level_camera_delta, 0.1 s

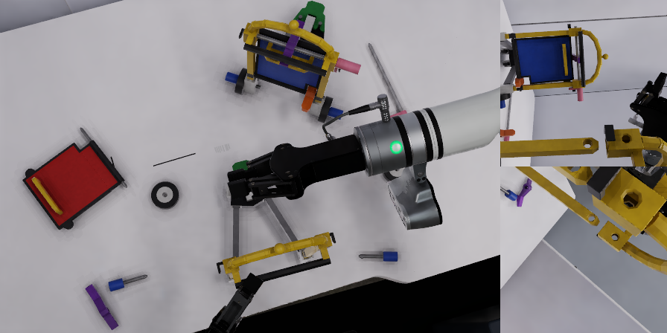R -10 674 162, -97 13 -23, 6 -75 -66, 19. L 2 743 54, 57 -3 82, 0 -100 -3, 9. Camera 978, 0 97 26, 100 0 0

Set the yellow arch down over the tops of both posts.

R500500500 L501505499501498501491
